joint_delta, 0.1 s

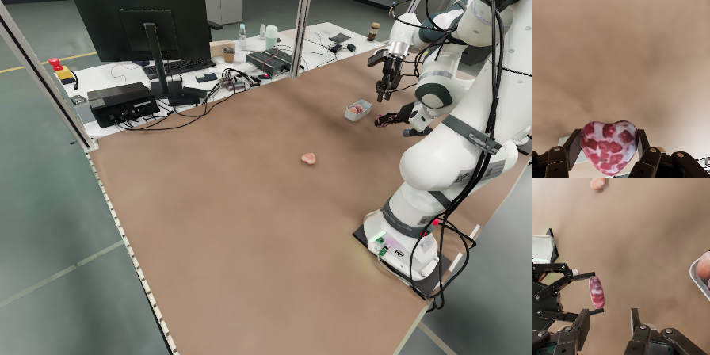R joints -7 50 62 -104 0 139 -14, 383 54 166, -40 55 -73, 66 -38 -65, 48. L joints -23 7 -36 -147 95 149 57, 312 128 106, 64 -11 -76, 31 94 12, 61. Camera -2 1097 673, 48 -46 -75, -63 -78 8

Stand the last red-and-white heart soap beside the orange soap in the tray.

R496530517515490473442499 L484515495508539455527460
